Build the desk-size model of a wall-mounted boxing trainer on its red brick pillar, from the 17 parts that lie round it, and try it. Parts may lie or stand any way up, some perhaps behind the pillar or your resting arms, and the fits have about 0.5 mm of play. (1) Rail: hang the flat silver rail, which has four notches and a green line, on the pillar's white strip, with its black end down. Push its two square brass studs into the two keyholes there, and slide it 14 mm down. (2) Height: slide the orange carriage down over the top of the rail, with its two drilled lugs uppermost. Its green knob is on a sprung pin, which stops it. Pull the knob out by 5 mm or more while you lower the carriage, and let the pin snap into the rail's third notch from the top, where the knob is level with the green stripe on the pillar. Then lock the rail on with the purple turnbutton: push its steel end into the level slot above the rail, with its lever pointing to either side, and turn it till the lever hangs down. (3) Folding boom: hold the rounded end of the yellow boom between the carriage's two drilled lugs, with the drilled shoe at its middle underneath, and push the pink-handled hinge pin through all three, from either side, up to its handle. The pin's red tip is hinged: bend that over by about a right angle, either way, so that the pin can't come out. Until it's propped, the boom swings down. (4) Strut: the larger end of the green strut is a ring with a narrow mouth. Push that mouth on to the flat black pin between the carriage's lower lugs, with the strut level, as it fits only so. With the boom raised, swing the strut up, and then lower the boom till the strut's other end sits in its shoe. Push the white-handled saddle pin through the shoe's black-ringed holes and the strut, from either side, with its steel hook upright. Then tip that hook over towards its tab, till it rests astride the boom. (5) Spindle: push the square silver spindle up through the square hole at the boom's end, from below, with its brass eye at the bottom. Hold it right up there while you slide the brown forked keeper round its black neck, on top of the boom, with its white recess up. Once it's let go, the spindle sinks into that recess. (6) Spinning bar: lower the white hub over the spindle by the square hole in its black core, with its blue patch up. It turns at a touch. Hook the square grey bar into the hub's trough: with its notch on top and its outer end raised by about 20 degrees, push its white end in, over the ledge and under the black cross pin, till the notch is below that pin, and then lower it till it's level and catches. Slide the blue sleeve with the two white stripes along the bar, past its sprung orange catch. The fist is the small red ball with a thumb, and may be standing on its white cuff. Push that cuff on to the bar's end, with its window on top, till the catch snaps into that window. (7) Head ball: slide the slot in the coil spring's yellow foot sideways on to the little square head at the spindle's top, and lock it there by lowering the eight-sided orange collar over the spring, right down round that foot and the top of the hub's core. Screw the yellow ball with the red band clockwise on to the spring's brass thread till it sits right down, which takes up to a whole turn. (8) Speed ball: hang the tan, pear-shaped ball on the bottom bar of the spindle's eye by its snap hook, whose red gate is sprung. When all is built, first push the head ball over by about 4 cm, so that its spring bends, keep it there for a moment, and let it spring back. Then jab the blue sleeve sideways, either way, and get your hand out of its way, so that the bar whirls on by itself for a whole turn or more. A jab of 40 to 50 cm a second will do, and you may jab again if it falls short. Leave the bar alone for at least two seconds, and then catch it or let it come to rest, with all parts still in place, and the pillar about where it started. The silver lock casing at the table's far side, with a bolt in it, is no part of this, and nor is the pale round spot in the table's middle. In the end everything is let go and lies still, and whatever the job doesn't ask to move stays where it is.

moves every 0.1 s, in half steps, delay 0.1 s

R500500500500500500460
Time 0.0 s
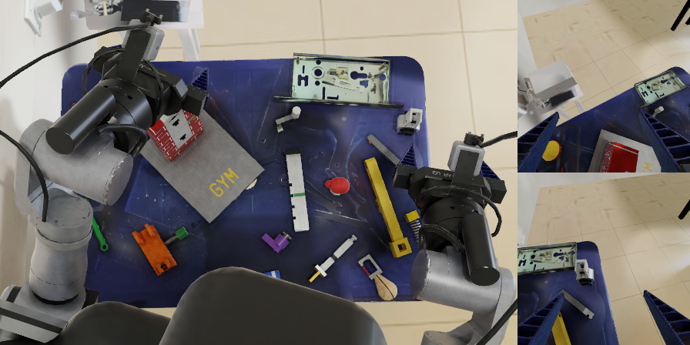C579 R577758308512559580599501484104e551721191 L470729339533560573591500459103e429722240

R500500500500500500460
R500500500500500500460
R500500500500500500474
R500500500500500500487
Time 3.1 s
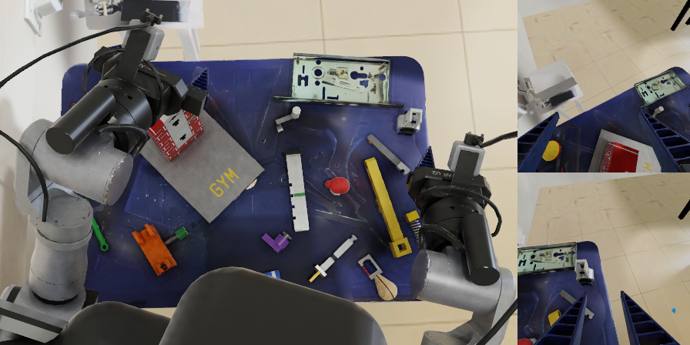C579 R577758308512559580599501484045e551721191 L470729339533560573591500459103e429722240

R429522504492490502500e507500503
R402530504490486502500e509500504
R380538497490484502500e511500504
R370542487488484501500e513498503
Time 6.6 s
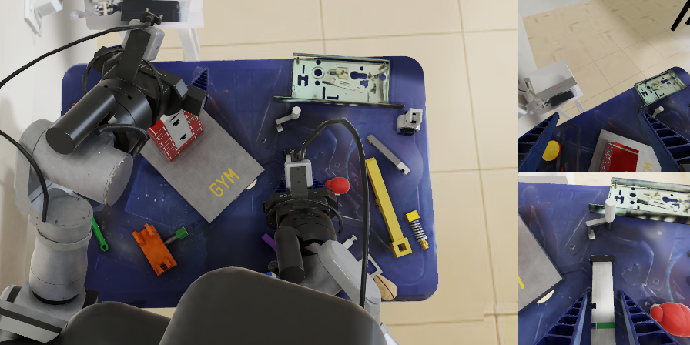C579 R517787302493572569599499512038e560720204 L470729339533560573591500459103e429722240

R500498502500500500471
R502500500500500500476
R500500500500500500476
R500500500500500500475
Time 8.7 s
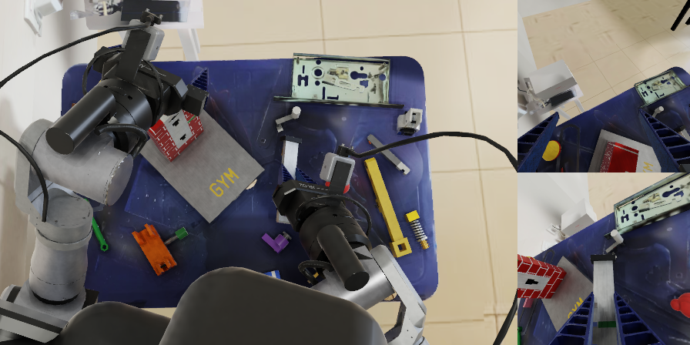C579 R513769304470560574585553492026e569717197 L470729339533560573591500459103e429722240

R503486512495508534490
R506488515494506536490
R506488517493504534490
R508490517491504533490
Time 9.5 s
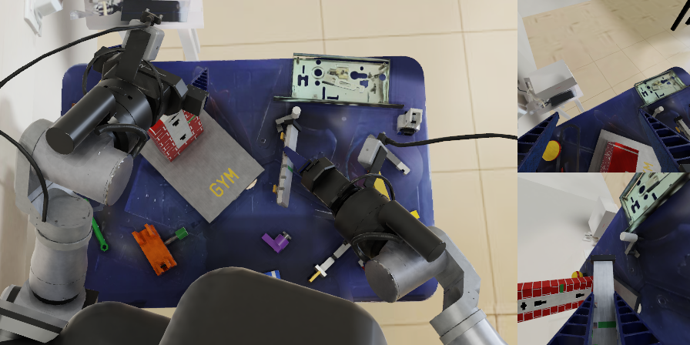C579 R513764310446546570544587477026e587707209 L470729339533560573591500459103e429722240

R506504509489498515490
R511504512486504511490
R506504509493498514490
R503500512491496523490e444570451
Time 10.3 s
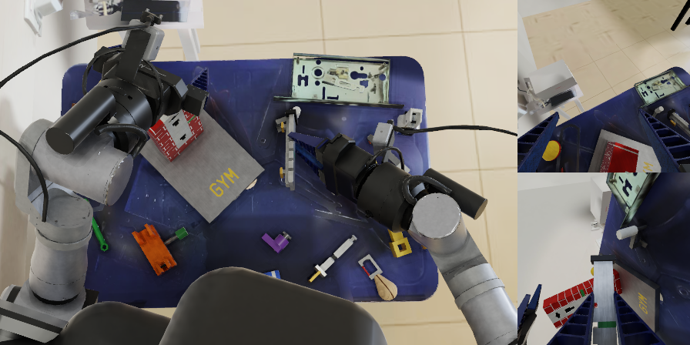C579 R514763314431540560514589456026e584707217 L470729339533560573591500459103e429722240

R503498520470504521490
R495496515470504519490
R490500510470504519490
R485500507469508517490
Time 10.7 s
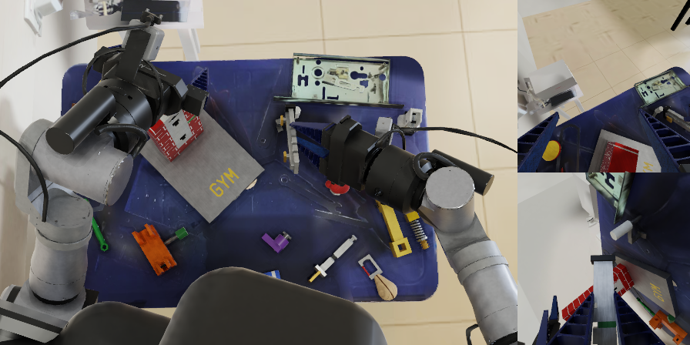C579 R514763318426541553498578437026e582706225 L470729339533560573591500459103e429722240

R483500506466510514490
R477500499468510511490
R475498499469512509490
R468500493469514509490
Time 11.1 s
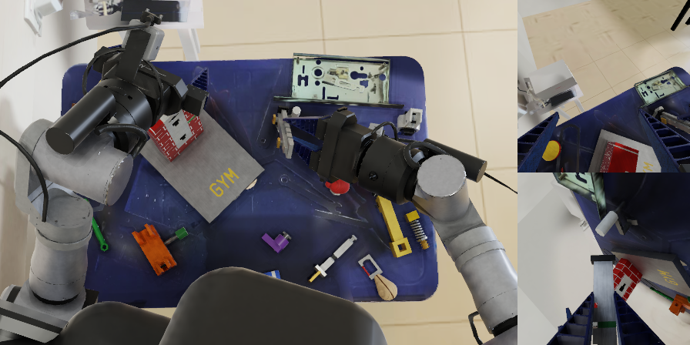C579 R510763319426546549484558420026e583703229 L470729339533560573591500459103e429722240

R463498492469514507490
R460498485471516507490
R458496485472518504490e515472521
R451500476472518504490
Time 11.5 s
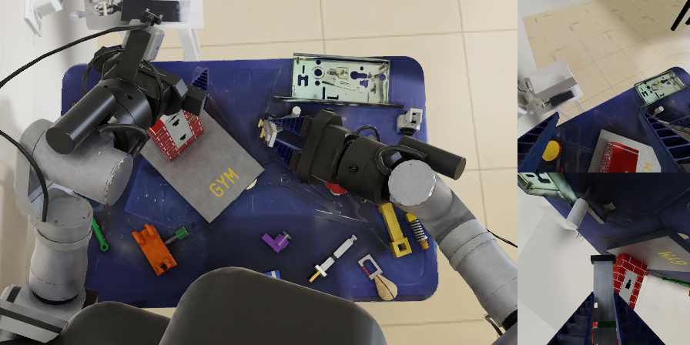C579 R503763318430553547469536412026e585698234 L470729339533560573591500459103e429722240

R448496479476520503490
R447500473476522501490
R446500469475524499490
R455510465472530496490e423388610
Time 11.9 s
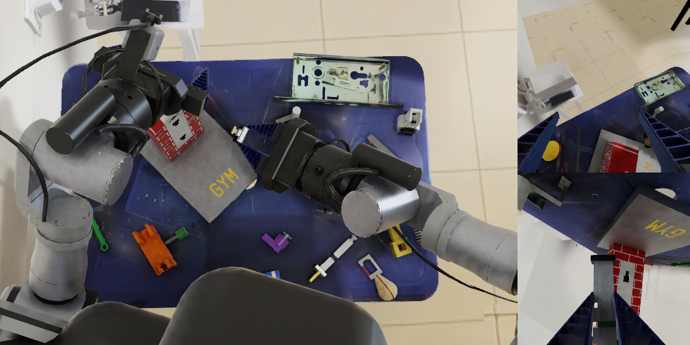C579 R491761314434557548453518413026e584684248 L470729339533560573591500459103e429722240

R466518467472532492490e422430573
R458512469476530495490e431464547
R453502472483522498490
R463500480488518501490
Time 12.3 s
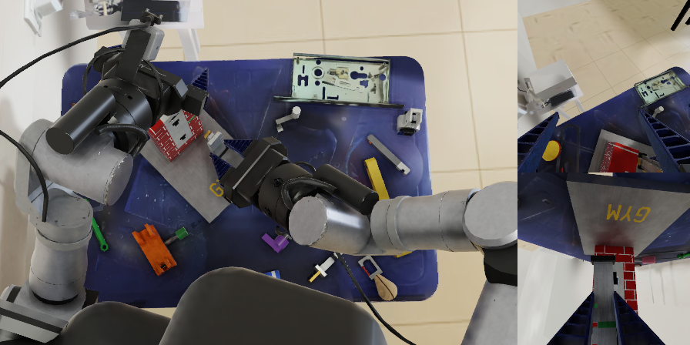C579 R482763309446567550435504424026e570671263 L470729339533560573591500459103e429722240

R477498489494508499490e490512500
R484500502e499516496
R482498512
R483498514500504502490
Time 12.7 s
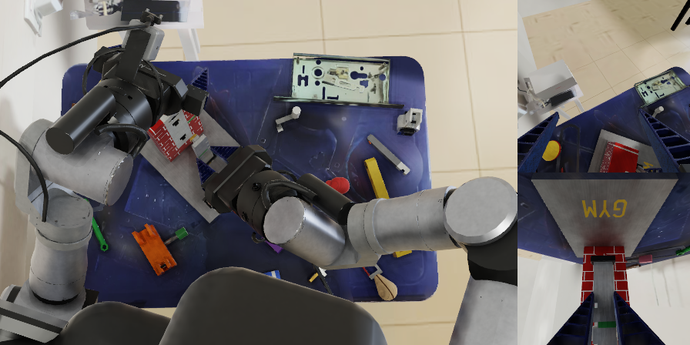C579 R477763307449570550431501428026e565672265 L470729339533560573591500459103e429722240

R487498513
R488498511
R488500511
R486498511498502500490
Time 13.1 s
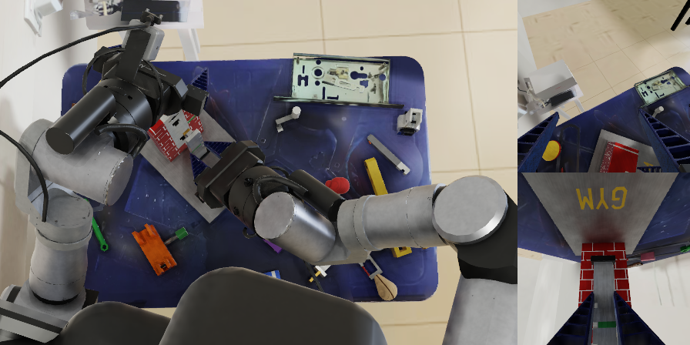C579 R474763309449570551430500429026e563672265 L470729339533560573591500459103e429722240

R490498510
R494496508e500506498
R497498505e505508497
hold
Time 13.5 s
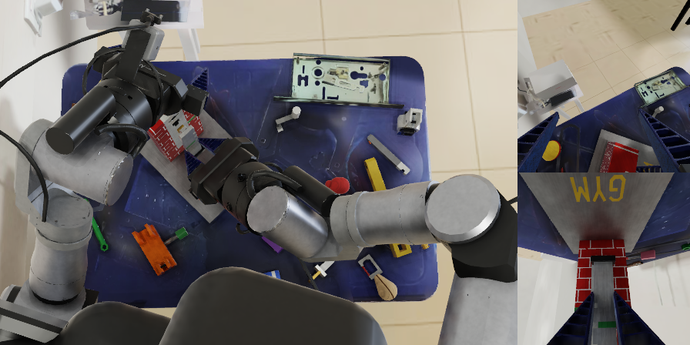C579 R473763310450570550429500429026e561673266 L470729339533560573591500459103e429722240

hold
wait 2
R501498504
R499498504
R495496507
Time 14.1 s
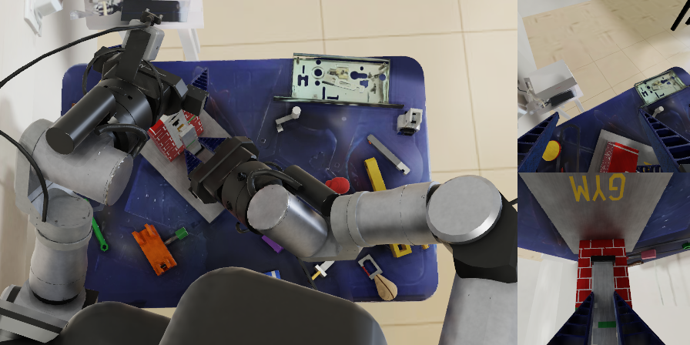C579 R473763311450570550429499430026e561673266 L470729339533560573591500459103e429722240

R490496510
R490496509
R495498505
R495500503
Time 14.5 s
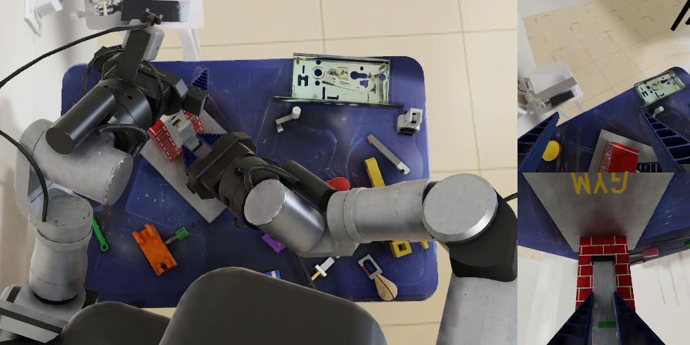C579 R472763312450570551429499430026e560673266 L470729339533560573591500459103e429722240

R494500501
R491498506
R488498509
R500500500
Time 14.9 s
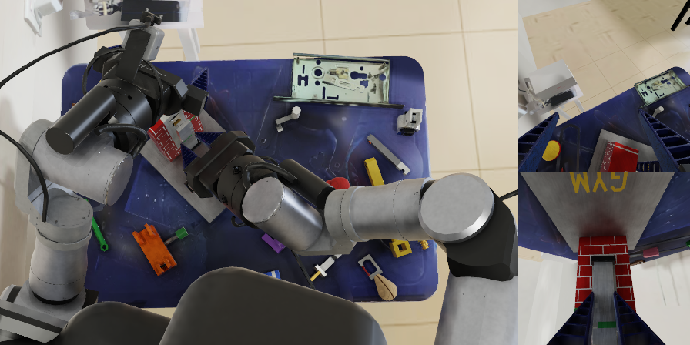C579 R471763313450570550429499430026e559673266 L470729339533560573591500459103e429722240

R500500500
hold
hold
hold
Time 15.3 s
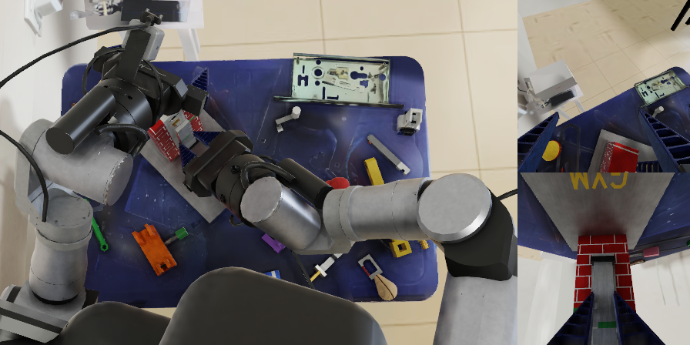C579 R470763313450570551429500430026e559673266 L470729339533560573591500459103e429722240

R497500503
R497498505
R497498505500498498490
R495500505
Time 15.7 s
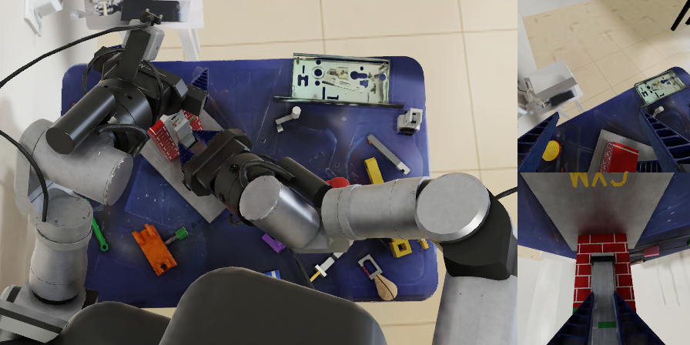C579 R470763314450570550429499430026e558673266 L470729339533560573591500459103e429722240

R497500505
R497500505
R497498505
R500500500
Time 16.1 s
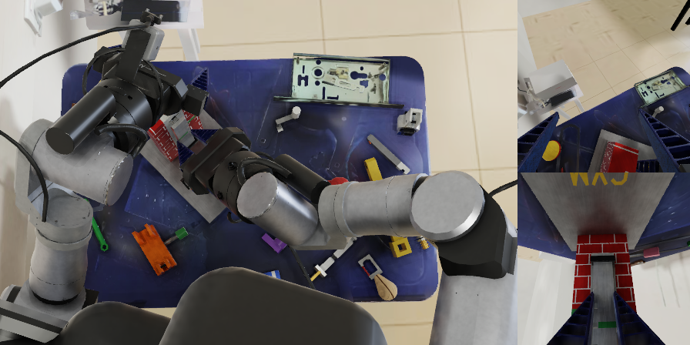C579 R469763314450571550429500429026e557672267 L470729339533560573591500459103e429722240

hold
hold
hold
hold
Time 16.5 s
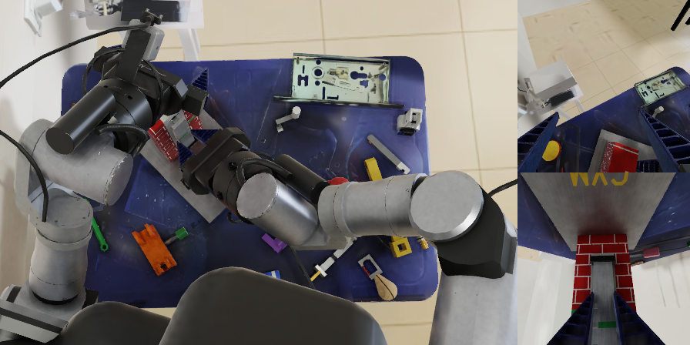C579 R469763314450571550429500429026e557672267 L470729339533560573591500459103e429722240

hold
R498500500
R498500502
R497500503
R497500505
R500500500
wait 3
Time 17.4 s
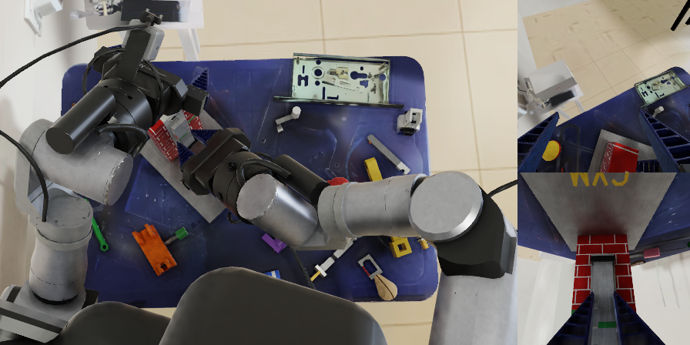C579 R469764314450571550430500429026e557672267 L470729339533560573591500459103e429722240

hold
hold
R498500500498500498490
hold
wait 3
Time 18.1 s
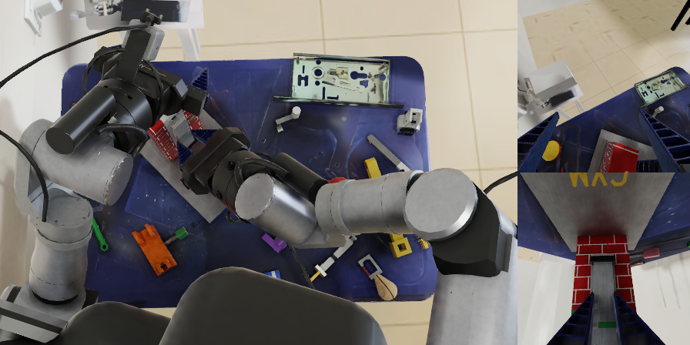C579 R469763314450571549429500429026e555670268 L470729339533560573591500459103e429722240

hold
hold
R498500502
R497500505
R500500500
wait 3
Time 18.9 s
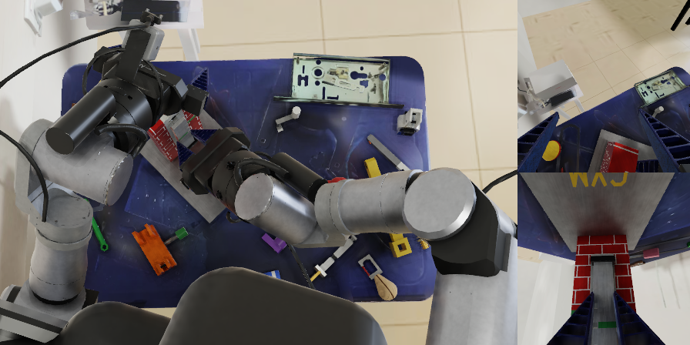C579 R469764314450572549429500429026e555670268 L470729339533560573591500459103e429722240

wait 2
R500504502
R498508500
R498510500
R500508498
R498516498e497514497
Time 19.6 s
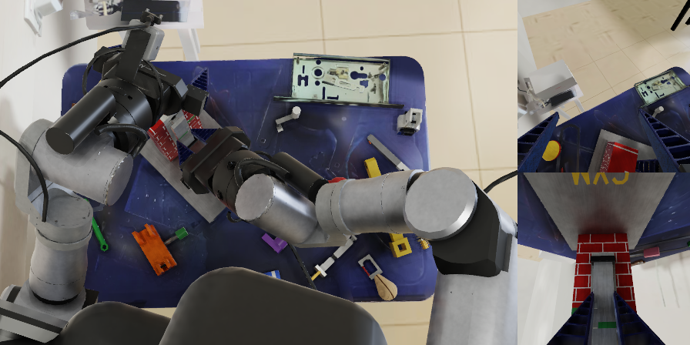C579 R469763314450571550430500429026e555670268 L470729339533560573591500459103e429722240

R500514500
R500520500e501518496
R502514502
R502510500
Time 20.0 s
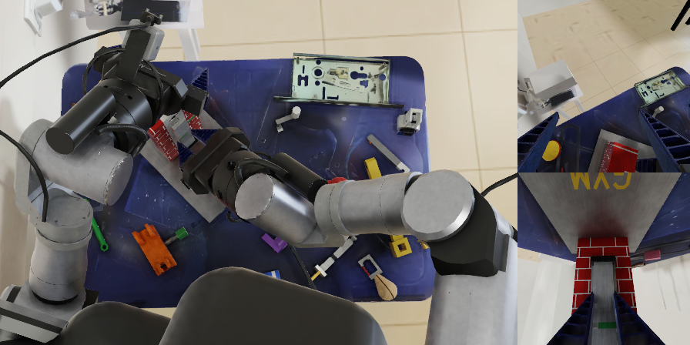C579 R469765314450571549430500429026e555672267 L470729339533560573591500459103e429722240

R500510498
R499512496
R500512498
R502512500
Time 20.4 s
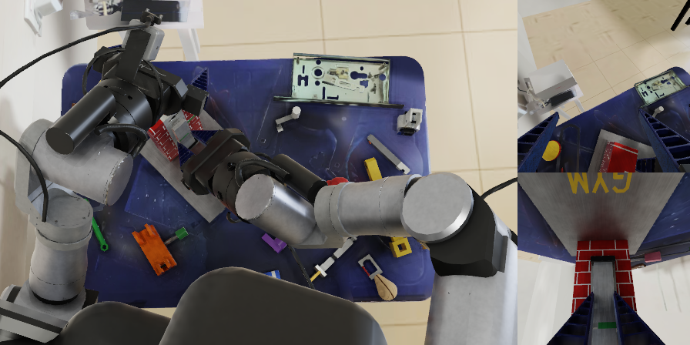C579 R469766314450571550430500429026e555673267 L470729339533560573591500459103e429722240

R502510500
R502506498
R502502498
R502498498
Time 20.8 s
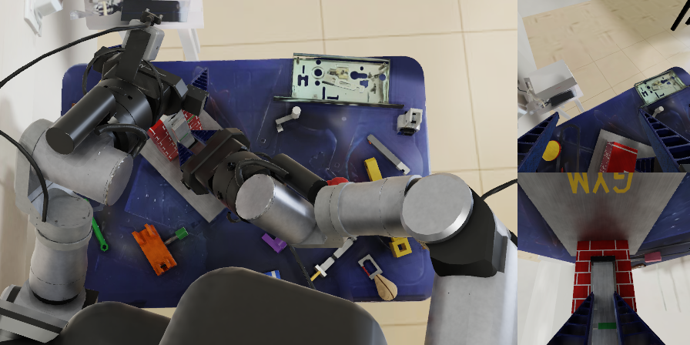C579 R469766314450571550430500429026e555674267 L470729339533560573591500459103e429722240

R500500500
R500500500
hold
hold
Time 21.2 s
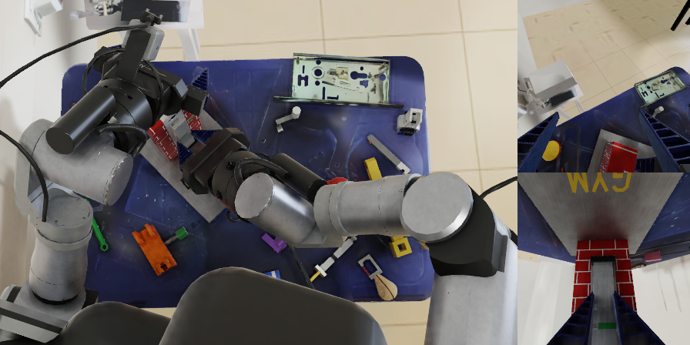C579 R469766314450571549430500429026e555673267 L470729339533560573591500459103e429722240

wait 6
R502504500
R502504498
R502506498
R502506498
R502506498
R503506497e509514494
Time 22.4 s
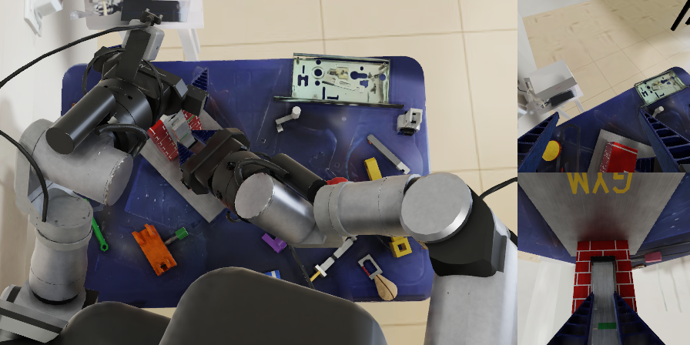C579 R469766314450571549430500429026e555673267 L470729339533560573591500459103e429722240

R500500500
R500500500500500500490
hold
hold
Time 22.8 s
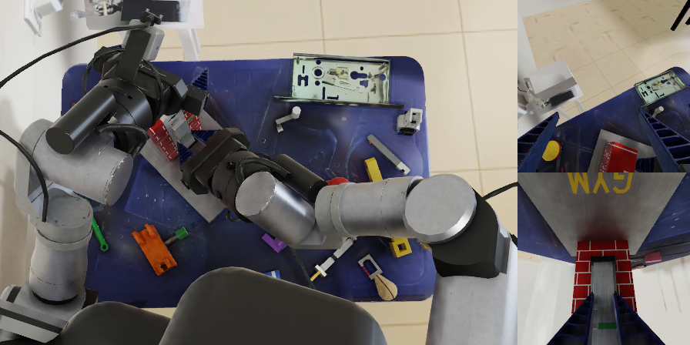C579 R469766314450571549430500429026e556674266 L470729339533560573591500459103e429722240

R500500500500500500514 L478502495498500500460
R500500500500500500510 L459504491498498498460
R503496497500500500507 L439508483496498499460e426486482
R506494492 L435512476494500499464e410478475
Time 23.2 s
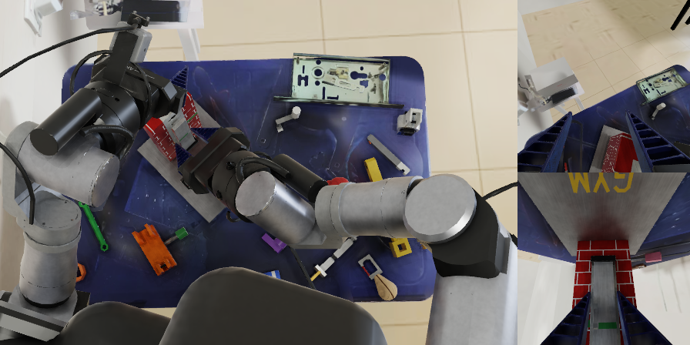C579 R469766315450571550430500429035e556674266 L465730337534561572591498459064e425722238

R508490490 L427516476494500501477
R505494493 L458510485496498501491
R514484489502496500500 L466516475496500501500
R527474482504494499500 L466524459494508499500e452478451
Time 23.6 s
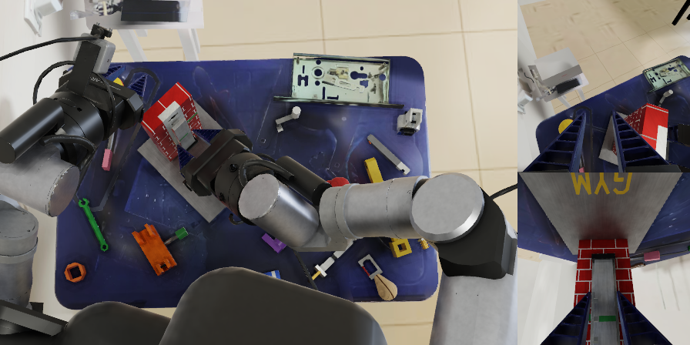C579 R471764313450571550430501428035e558673266 L454733333535563569591496458035e413718232

R532470476504494499500 L450534452492506500500e446470443
R529482483508488498500 L465538446492510502500
R529496493514482497500 L477542444493512504500
R534506498514482497500 L483542442493512504500
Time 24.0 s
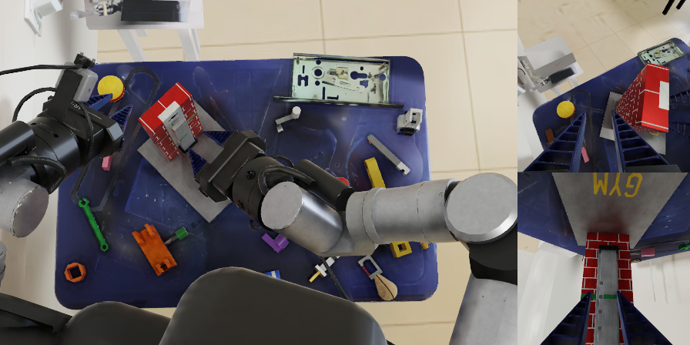C579 R476759311447568551436507423035e566669265 L448739322540567563587494451035e405714222

R523508495506490499500 L488526466494506501500
R527502500508492498500e536516479 L494526464495508503500
R531494499514484497500e549518470 L501534451494516508500
R541496501514484497500 L502544438492518508500
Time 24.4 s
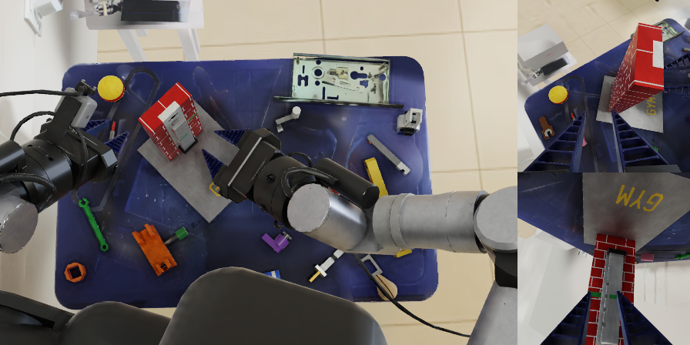C579 R482759311443564550445516418035e574672261 L447746313543570557583494445035e403710214

R522498499508492498500 L502524465495510503500
R529496500507492496500 L504526464495510505500
R538490497513484495500 L512536452494516510500
R551490501515486494500e551514455 L515544441492518510500
